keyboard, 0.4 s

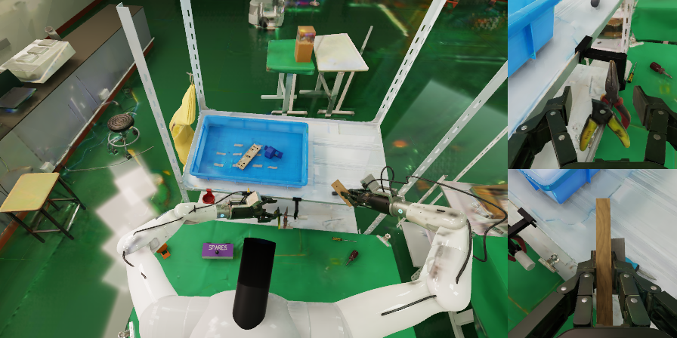R 417 908 644, -44 60 67, 80 -8 60, 14. L 135 1005 623, 91 31 27, 26 5 -96, 65. Camera 1281, 2 76 65, 100 -3 0

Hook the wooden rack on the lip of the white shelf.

R> a15 f37 s44 i24 q17 l9 x14
